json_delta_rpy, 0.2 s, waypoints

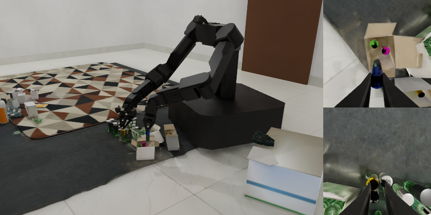R 567 -77 101, 43 24 -87, 49 -87 0, 23. L 486 187 178, 18 -7 -98, -36 -93 0, 18. Camera 954 1681 879, -33 -88 -34, -94 35 0

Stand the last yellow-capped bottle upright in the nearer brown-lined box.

{"right": {"position": {"x": -0.5, "y": 9.4, "z": 0.7}, "rotation": {"roll": -0.2, "pitch": 0.2, "yaw": 1.0}, "grip": 0.24}, "left": {"position": {"x": -3.9, "y": 3.2, "z": -8.7}, "rotation": {"roll": 0.5, "pitch": 0.8, "yaw": 0.5}, "grip": 0.06}}
